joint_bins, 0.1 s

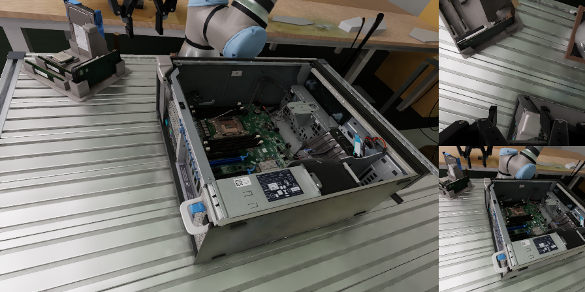R joints 22 -119 126 -95 -92 -84, 218 -211 226, -3 1 -100, -25 97 2, 60. Camera 747 -278 470, -58 36 -73, 32 93 20

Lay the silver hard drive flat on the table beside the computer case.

109 126 130 126 128 100 173
